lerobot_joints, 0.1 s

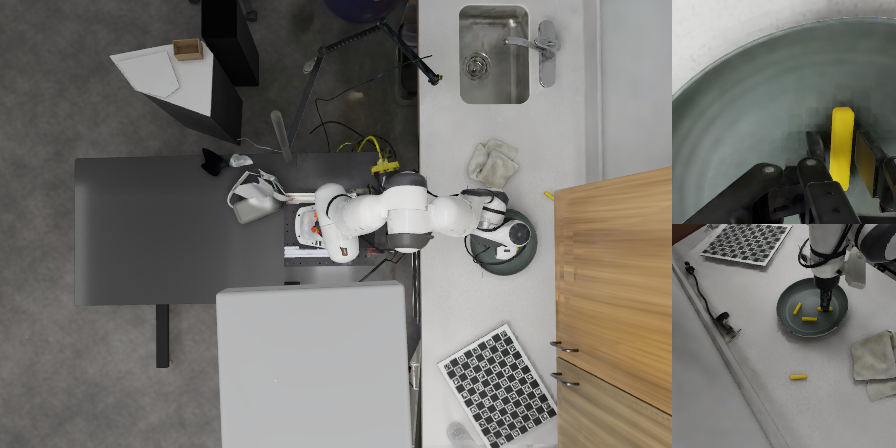R joints 13 21 -17 -125 13 147 32, 576 -35 25, 6 2 -100, 71 70 5, 26. Camera -26 -46 2010, 1 2 -100, 100 -1 1
{"j1.pos": 13.3, "j2.pos": 21.0, "j3.pos": -16.8, "j4.pos": -124.5, "j5.pos": 13.2, "j6.pos": 147.2, "j7.pos": 32.4, "grip.pos": 29}

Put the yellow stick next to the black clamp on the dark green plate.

{"j1.pos": 13.7, "j2.pos": 18.7, "j3.pos": -17.6, "j4.pos": -123.3, "j5.pos": 11.5, "j6.pos": 144.0, "j7.pos": 32.6, "grip.pos": 29}
